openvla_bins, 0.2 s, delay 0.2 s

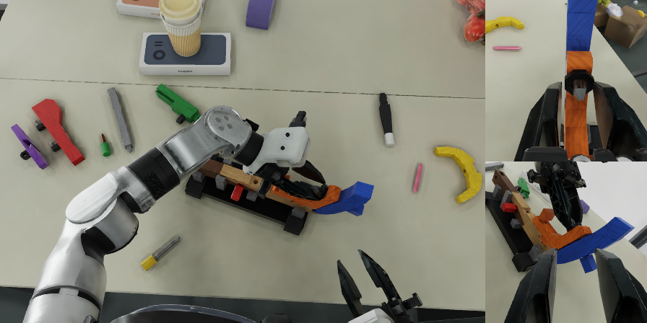R 143 133 534, -40 -80 45, 75 -57 -34, 26. L 110 39 601, 85 48 23, -37 84 -40, 22. Camera 683, 0 -41 -91

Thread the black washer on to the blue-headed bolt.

128 128 128 128 128 128 85 128 128 129 128 127 127 41
